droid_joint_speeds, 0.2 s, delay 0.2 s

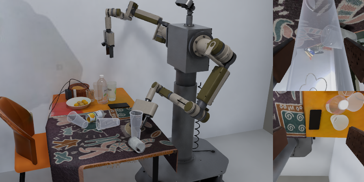R joints 21 37 -106 -72 -104 -125, 426 -375 400, -2 -1 -100, 0 -100 1, 84. L joints 53 83 -93 6 115 62, 427 189 87, 60 49 -63, -63 78 -1, 67. Camera 990 1738 912, -32 -88 -34, -94 34 0

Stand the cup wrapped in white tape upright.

[0.00, 0.00, 0.00, 0.00, 0.00, 0.00, 0.00, 0.01, 0.01, -0.01, -0.01, 0.00, -0.01, 0.00]
